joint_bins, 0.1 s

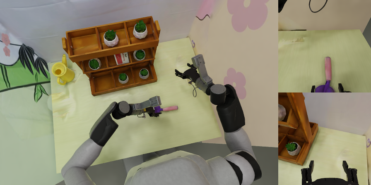R joints -13 34 16 -126 39 59 0, 458 -304 186, 81 13 -58, 16 -99 0, 70. L joints -32 27 60 -101 -11 34 -50, 310 -114 82, -8 -75 -66, -99 11 -1, 59. Camera 182 39 993, 26 -9 -96, -31 -95 0

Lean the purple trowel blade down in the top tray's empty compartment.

128 128 128 128 128 128 128 255 127 127 129 130 128 128 127 214
